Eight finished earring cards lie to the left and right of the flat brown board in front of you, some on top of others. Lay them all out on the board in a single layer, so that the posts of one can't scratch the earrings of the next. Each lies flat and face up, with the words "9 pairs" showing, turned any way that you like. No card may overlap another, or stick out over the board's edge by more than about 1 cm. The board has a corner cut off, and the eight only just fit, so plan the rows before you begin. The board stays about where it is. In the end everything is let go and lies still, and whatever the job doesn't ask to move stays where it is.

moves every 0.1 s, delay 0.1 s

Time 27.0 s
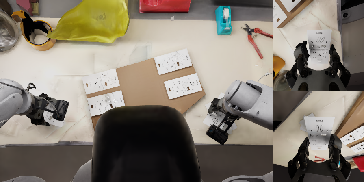C579 R573812289495600493417500556067e621698255 L423813286532595493475502403071e369708236

R445501529500512500500e461499552 L544499488499491499500
R443500531500511499500 L545499487499491499500
R441500532501512499500 L546499486499491499500
R440501531501512500500 L546499485499491500500
R441501531500512500500 L546499485499492500500
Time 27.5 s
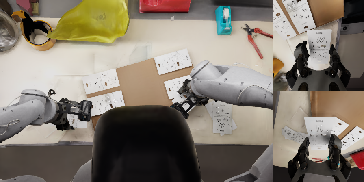C579 R545812304493600495435500576067e603699276 L444812283532595501494503400071e371712240

R441501531500513500500e445505531 L547499485499492499500
R440500532501513500500e444506526 L546499486499492499500
R440500532501512499500 L546499485499492499500
R441501530500512500500 L545499486499492499500
R443502529500512500500 L544500485499492499500
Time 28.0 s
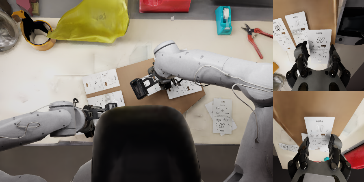C579 R516812320492600496457500590067e577704289 L466812278532595507512503401071e377722249

R454509524501510500500 L535507488499494499500
R463516518501507500500 L528515490499496499500
R479525508500504500500 L514524495500497501500
R489528503 L507528495
R497521499 L501520497
